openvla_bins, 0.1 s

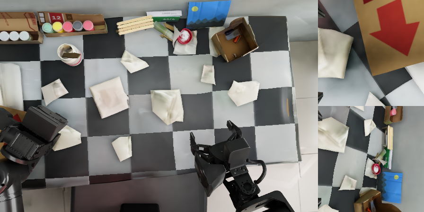R 140 53 740, -28 -75 60, 95 -28 10, 105. L -339 91 829, -7 1 100, 54 -84 5, 105. Camera 872, 7 -2 -100

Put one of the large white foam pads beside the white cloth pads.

128 128 128 128 128 128 255 128 128 131 128 128 131 255
